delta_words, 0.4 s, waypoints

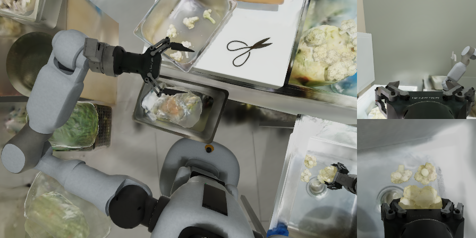R 602 1187 -242, 0 100 0, 38 0 92, 81. L -28 567 127, 98 9 -16, -16 0 -99, 102. Camera 1019, -11 99 2, 99 11 0

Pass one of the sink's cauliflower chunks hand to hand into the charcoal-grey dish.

R left 63 up 130 away 49 tipaway 11 ccw 14 tipleft 3 close 11 L right 0 tipaway 0
